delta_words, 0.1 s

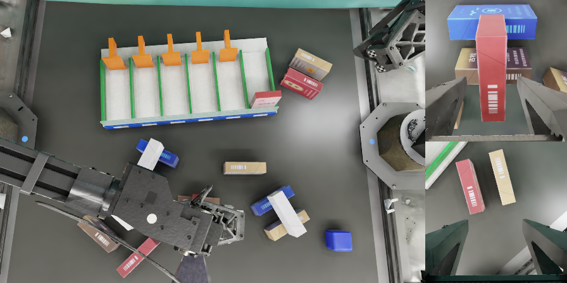R 295 461 288, -33 90 30, 67 0 74, 44. L -7 561 -28, 0 100 1, -100 0 6, 40. Camera 677, 4 98 21, 100 -4 0

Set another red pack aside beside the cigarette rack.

R close 1 L left 1 down 17 tipleft 1 open 1
